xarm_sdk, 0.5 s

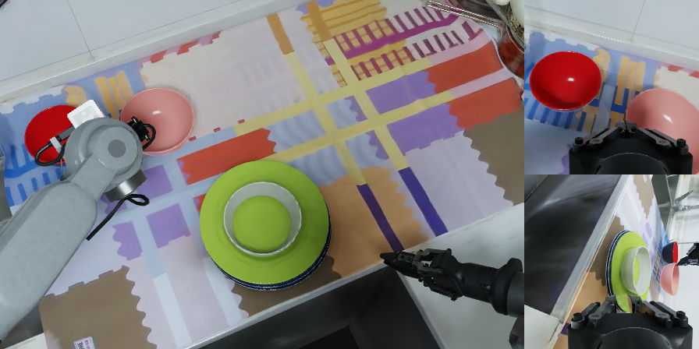R 308 -276 109, 65 54 -53, 41 34 85, 20. L 690 42 95, 59 -6 -81, 17 -96 20, 2. Camera 132 12 1004, 39 -16 -90, -39 -92 0
right.set_servo_cartesian([308.2, -275.7, 108.6, 122.3, 0.0, 129.7])
right.set_gripper_position(186)
left.set_servo_cartesian([690.0, 41.6, 95.1, 166.1, -33.9, 17.9])
left.set_gripper_position(19)

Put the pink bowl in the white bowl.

right.set_servo_cartesian([308.5, -276.0, 108.6, 122.3, 0.0, 129.6])
right.set_gripper_position(191)
left.set_servo_cartesian([689.2, 39.5, 122.5, 165.5, -34.2, 18.1])
left.set_gripper_position(0)
